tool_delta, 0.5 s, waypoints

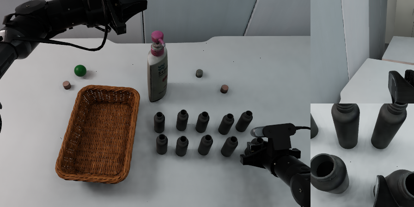R 272 637 278, -8 71 70, 99 0 12, 30. L -35 334 482, 90 10 42, 42 1 -91, 9. Camera 696, -1 84 55, 100 1 0

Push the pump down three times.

R568489445504496501493 L500500500500500500499
